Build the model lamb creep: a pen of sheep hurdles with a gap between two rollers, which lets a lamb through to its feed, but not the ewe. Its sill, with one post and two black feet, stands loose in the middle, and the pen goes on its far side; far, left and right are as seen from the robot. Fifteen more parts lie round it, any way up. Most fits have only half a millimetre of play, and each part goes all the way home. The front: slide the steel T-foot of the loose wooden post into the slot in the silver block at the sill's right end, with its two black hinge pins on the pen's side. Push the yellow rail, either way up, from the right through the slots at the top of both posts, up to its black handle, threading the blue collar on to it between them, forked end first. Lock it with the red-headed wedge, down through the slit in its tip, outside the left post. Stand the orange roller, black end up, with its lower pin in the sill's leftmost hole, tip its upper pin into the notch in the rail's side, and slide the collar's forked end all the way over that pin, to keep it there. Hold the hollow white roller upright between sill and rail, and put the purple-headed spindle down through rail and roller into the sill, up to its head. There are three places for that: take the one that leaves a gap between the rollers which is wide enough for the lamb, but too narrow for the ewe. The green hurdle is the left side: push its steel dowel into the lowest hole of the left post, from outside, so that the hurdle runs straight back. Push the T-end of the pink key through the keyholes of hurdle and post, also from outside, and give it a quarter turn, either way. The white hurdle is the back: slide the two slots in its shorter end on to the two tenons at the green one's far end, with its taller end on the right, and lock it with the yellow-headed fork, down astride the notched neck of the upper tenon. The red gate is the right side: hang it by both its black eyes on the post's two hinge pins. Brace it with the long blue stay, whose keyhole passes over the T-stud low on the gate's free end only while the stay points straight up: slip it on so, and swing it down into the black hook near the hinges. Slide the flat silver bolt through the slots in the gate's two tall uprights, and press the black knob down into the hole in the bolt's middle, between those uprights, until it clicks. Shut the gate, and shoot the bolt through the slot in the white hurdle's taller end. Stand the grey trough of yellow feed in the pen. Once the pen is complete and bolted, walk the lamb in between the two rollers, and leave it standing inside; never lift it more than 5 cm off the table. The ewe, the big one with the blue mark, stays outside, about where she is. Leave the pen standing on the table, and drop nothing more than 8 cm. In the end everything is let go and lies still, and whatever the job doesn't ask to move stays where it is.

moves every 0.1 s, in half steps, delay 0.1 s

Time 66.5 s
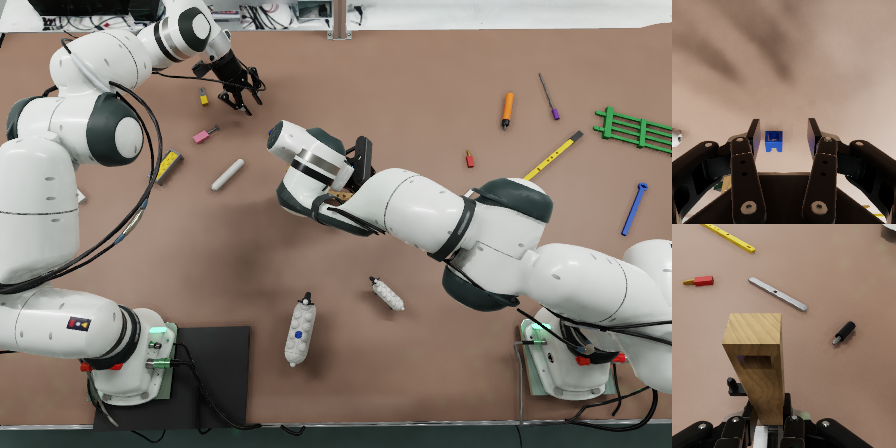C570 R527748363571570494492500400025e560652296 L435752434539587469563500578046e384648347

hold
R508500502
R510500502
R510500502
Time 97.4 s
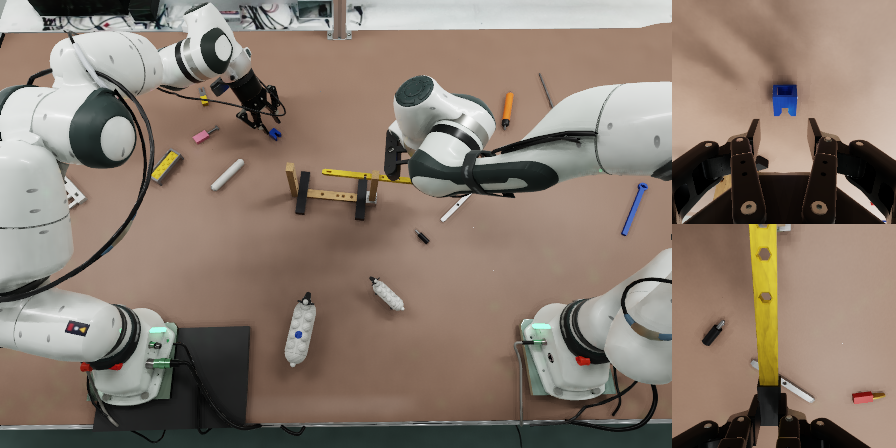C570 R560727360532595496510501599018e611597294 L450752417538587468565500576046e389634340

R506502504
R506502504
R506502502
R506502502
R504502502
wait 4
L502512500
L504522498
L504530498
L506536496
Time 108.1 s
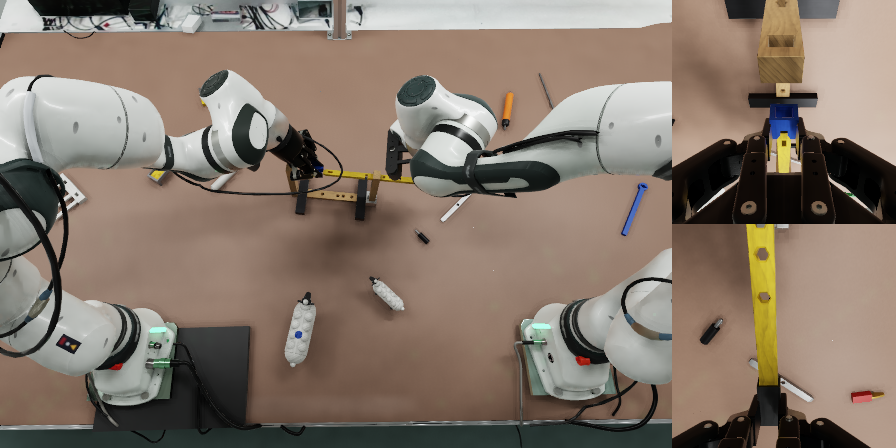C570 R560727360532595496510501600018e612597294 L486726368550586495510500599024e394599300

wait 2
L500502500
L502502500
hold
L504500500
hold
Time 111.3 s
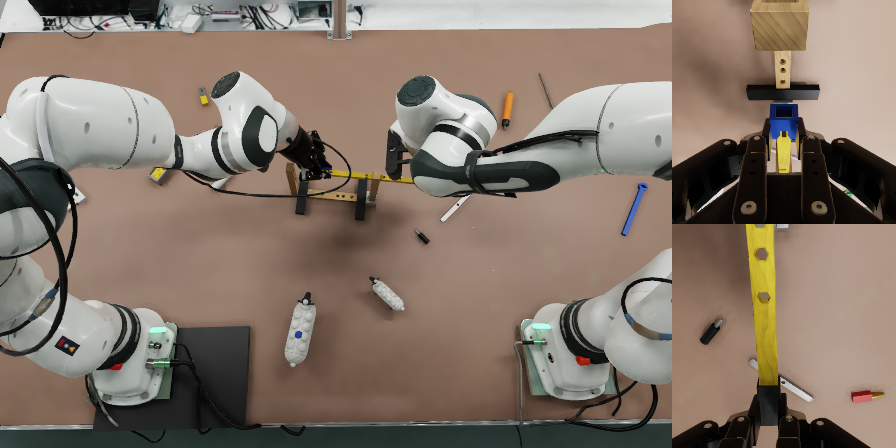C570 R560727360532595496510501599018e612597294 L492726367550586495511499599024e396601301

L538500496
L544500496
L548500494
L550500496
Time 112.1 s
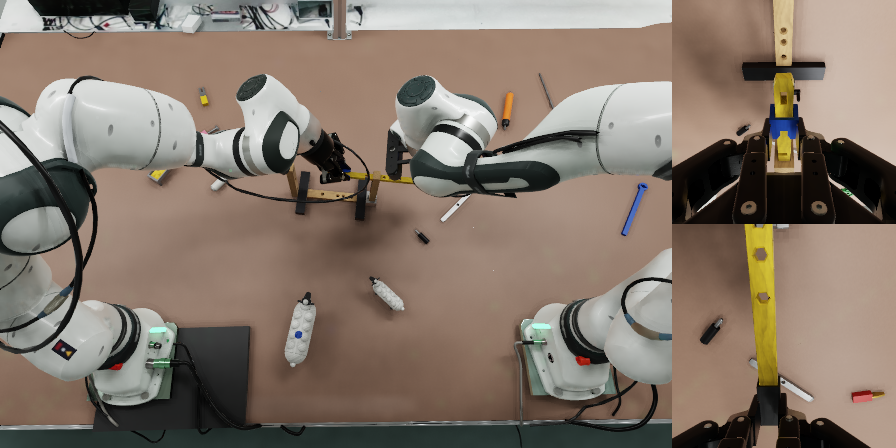C570 R560727360532595496510501599018e612597294 L504726366550586495511499599024e401604304

L530500500
L518500502
L506500504
L500500504
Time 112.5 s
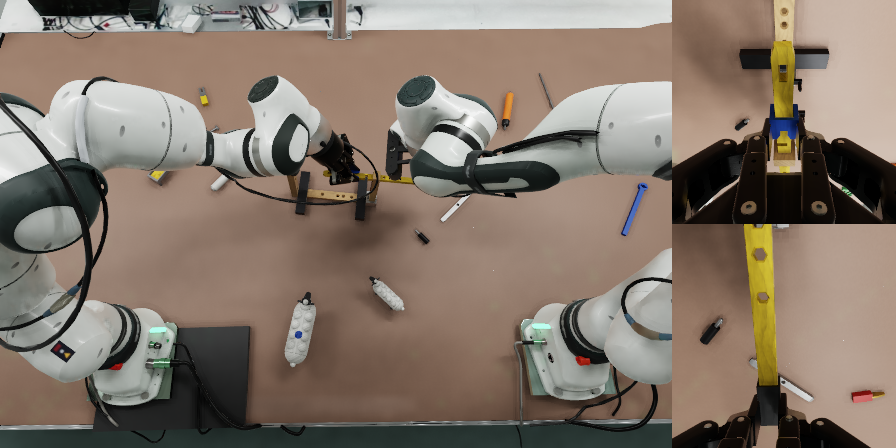C570 R560727360532595496510501599018e612597294 L509727365551586495511500599024e403605305

L498500504
L498500504
L498500504
L498500504
L498500504
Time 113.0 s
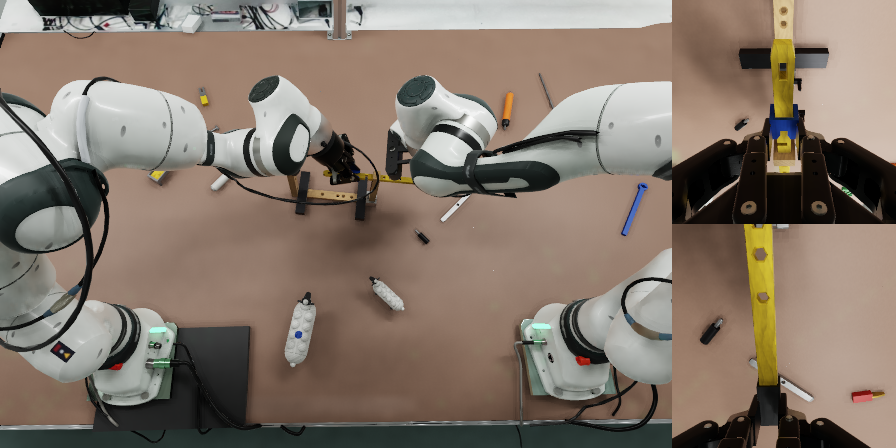C570 R560727360532595496510501599018e612597294 L509727365550586495511499599024e403605305

hold
hold
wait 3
L500500500500498500514
L500500500500498500512
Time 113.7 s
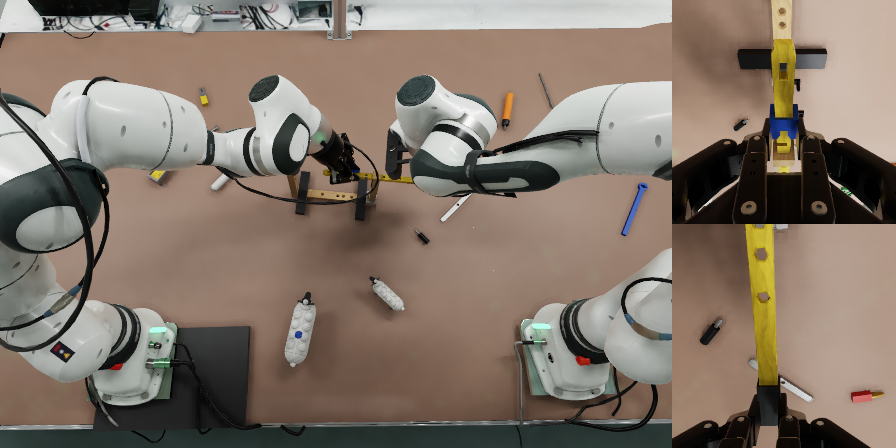C570 R560727360532595496510500599018e612597294 L509726366550586495511499599024e403605305

L500500500500500500512
hold
L502500494
L502500492
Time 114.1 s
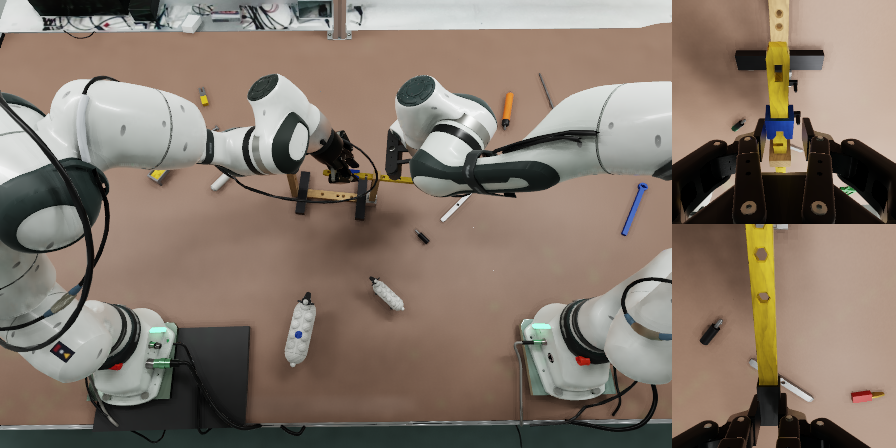C570 R560727360532595496510500599018e612597294 L509726367550586496510499599036e403605305

L502500492
L502500494
L500500496
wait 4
L492490498
L488482498
L478468500
L470456500
R488500500 L450438504502508502500
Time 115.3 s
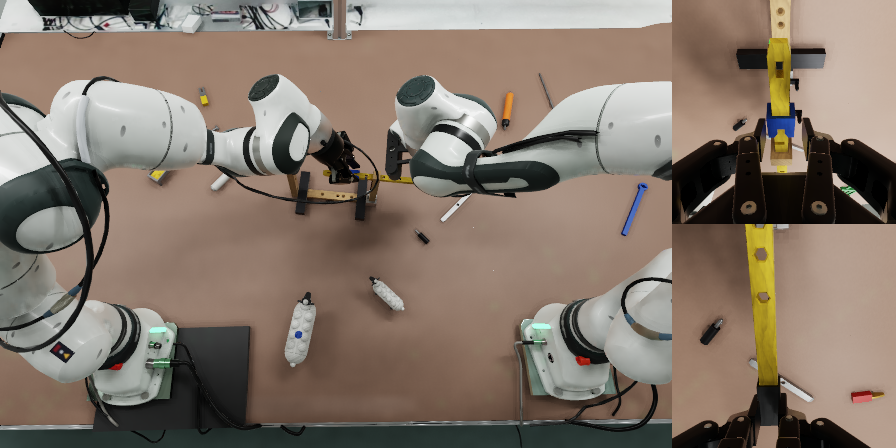C570 R560727360532595496510501600018e611597294 L509726366550586495511499599036e403605305

R476500502 L430428505506516506500
R462500504 L400428511512536514508
R450500506 L376432515516552518508
R444500507 L364446519518568522507
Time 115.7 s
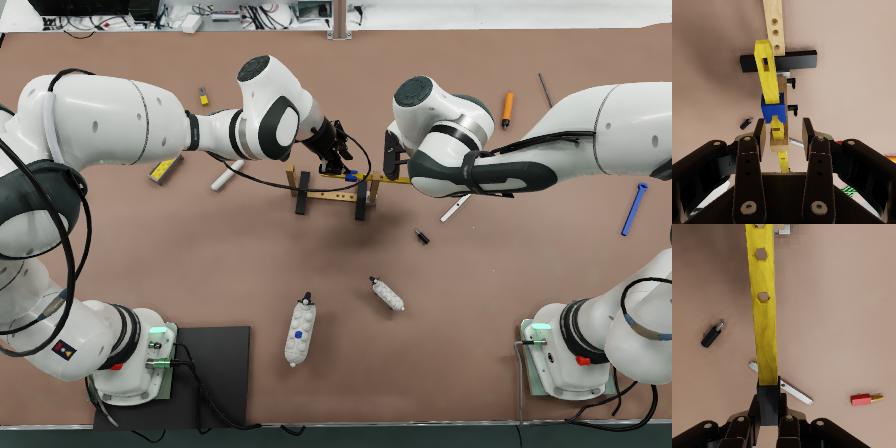C570 R558727360532595497509500600018e611597294 L502718368547588493521497598040e398601302

R444498507 L362458521520578522500
R446498505 L372470521518584520500
R446496503 L386478523514586518500
R454496502 L394484525510588518500
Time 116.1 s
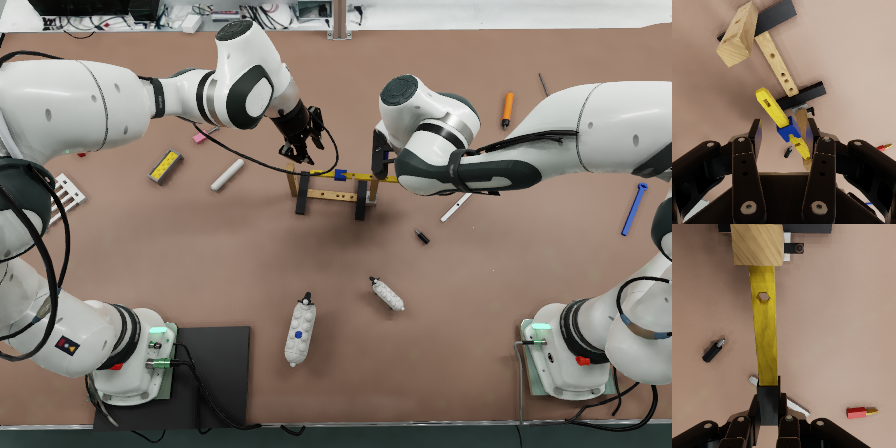C570 R551728361531595497507501600018e607599296 L482713372532594485556494582044e392598299

R462496500 L400486527506588516500
R468496500 L402492529502590514500
R474496498 L406498531498590512500
R478496498 L406508535494590510500
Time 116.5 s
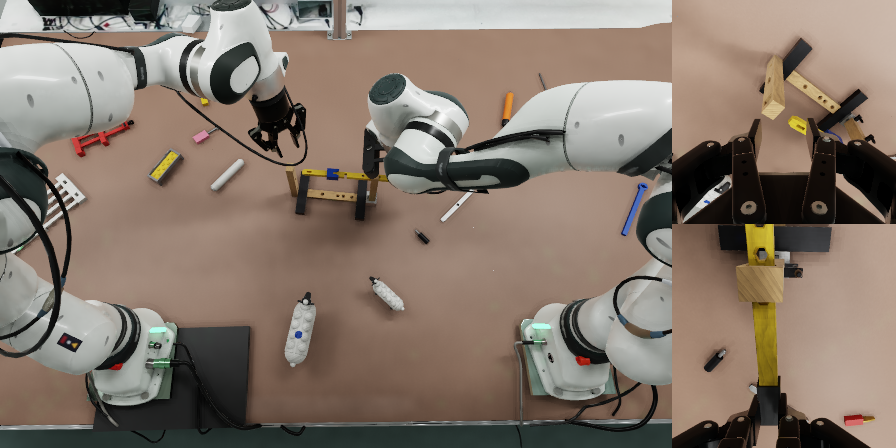C570 R547728362531595497507501600018e604601298 L466711375514597478587498549044e390598301

R482498498 L408516537490590510500
R482498498 L408524537486590508500
R482498496 L408530537482590508500
R482498496 L406548537478590506500
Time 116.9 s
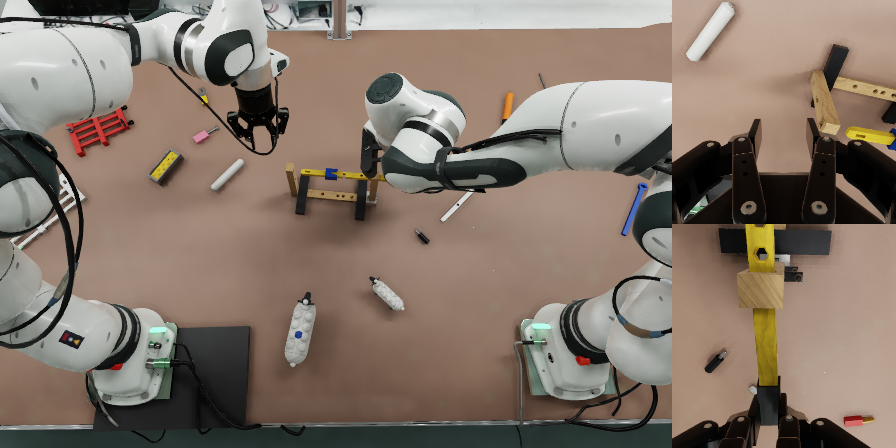C570 R546728362532595497507501600018e604601298 L450713379496596472600506506044e390601306

R484498496 L402562539474588504500
R484498496 L402596537472584502500
R486498496 L400622537470578502500
R486498496 L416630531472564500500
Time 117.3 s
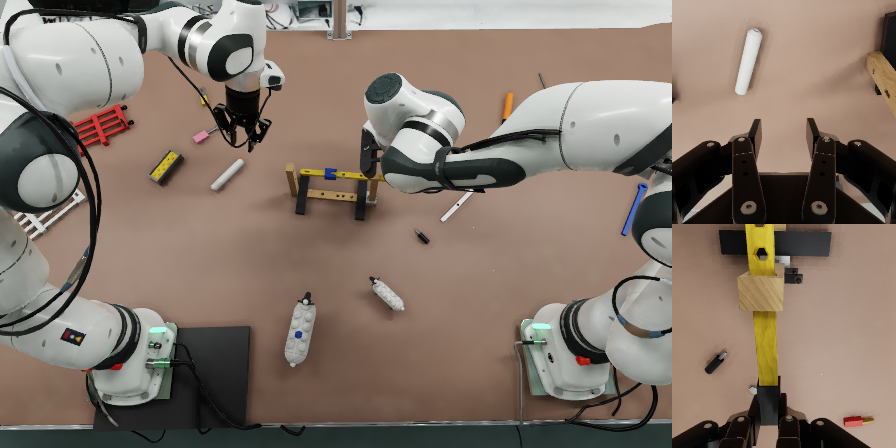C570 R546728362532595497507501600018e603601298 L434724383479592466592507462044e392607315

R490498498 L432630527476550500500
R494498500 L454612524482536498500
L468594522488528498500
L480570516494518496500
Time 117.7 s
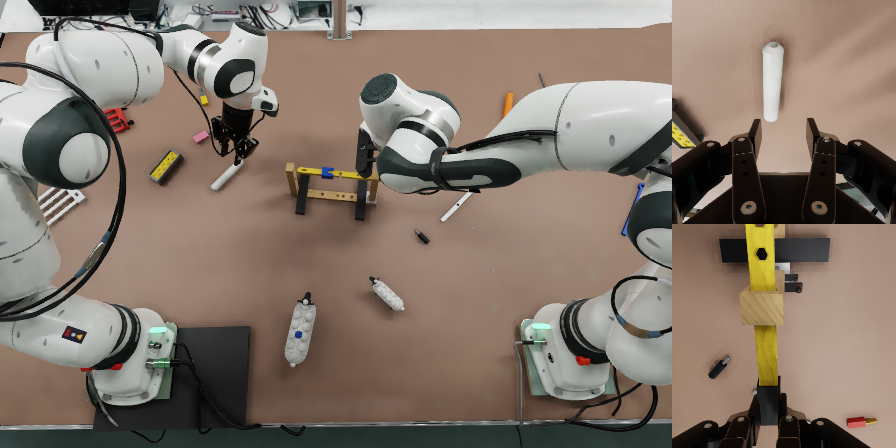C570 R544727361532595496510501600018e602602299 L423743385469587461581502441044e393616325

L486552512498512496500
L492528510498508496500
L494510510500508498500
L496500510500506498500
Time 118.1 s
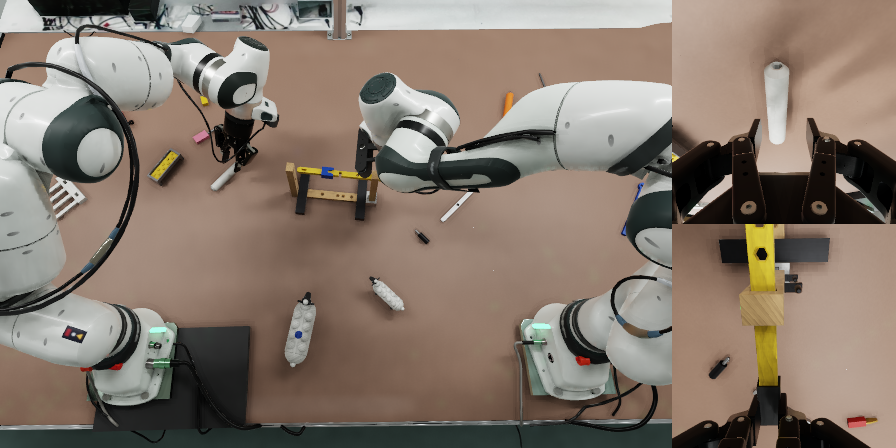C570 R544727361532595496510501600018e602602299 L421752385468586461578501438044e394621329

L498498512500506498500
L498498510500506496500
L498498510500506496500
L498498508
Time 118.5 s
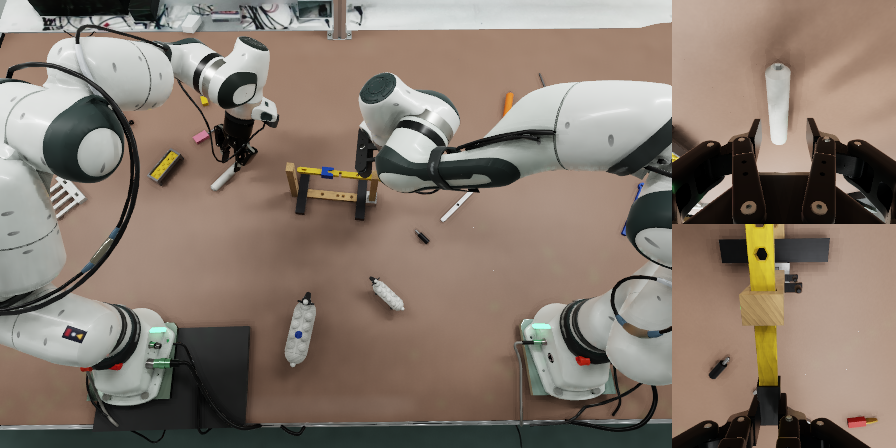C570 R544727361532595496510501600018e602602299 L421752386468586461577500437044e394621330

L498500506
L498500502
hold
hold
